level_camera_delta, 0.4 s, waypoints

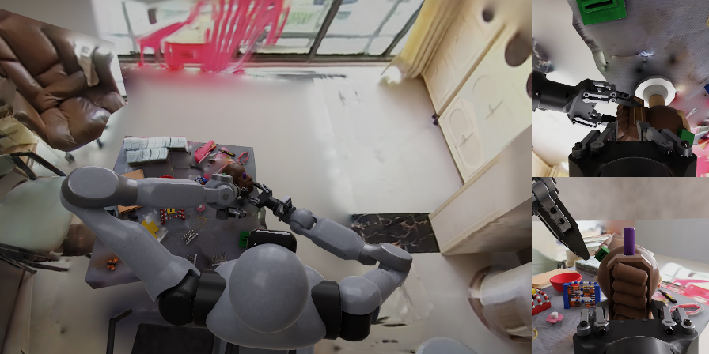R -74 1169 657, -75 17 63, 64 0 76, 58. L -85 1086 593, 17 85 50, -97 6 23, 27. Camera 1291, 1 86 52, 100 -1 0

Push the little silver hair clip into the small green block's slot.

R500499501500500500486 L510557406469457487501
